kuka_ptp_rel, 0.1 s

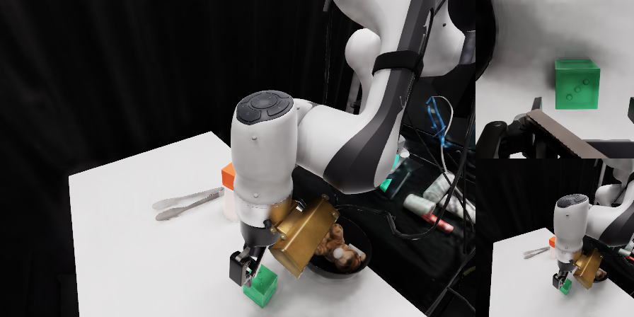R joints 25 23 -9 -129 7 151 81, 520 145 100, 0 0 -100, 94 33 0, 83. Camera 690 363 556, -41 -71 -57, -86 51 -3

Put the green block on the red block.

PTP_REL {A1 -0.25, A2 1.28, A3 0.29, A4 0.27, A5 0.39, A6 0.95, A7 -0.33}
GRIP(83.2)
